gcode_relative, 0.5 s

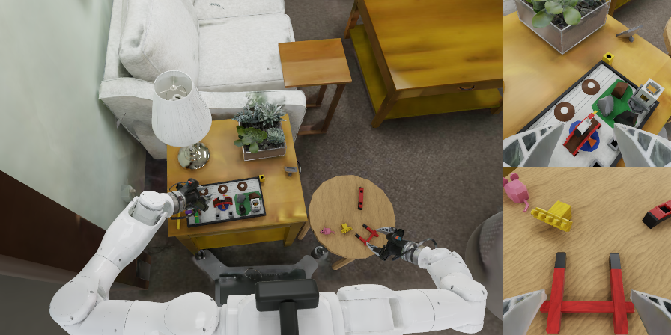R 270 -461 35, 51 48 -72, 70 -72 1, 73. L 452 204 230, 43 -53 -74, -69 -72 12, 40. Camera 17 59 1433, 40 -2 -92, -7 -100 -1

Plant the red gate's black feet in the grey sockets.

T1 G91 G1 X18.0 Y16.7 Z-21.8 A1.0 B0.5 C0.0 S74.4
T2 G91 G1 X0.0 Y0.0 Z0.0 A0.0 B0.0 C0.0 S39.5
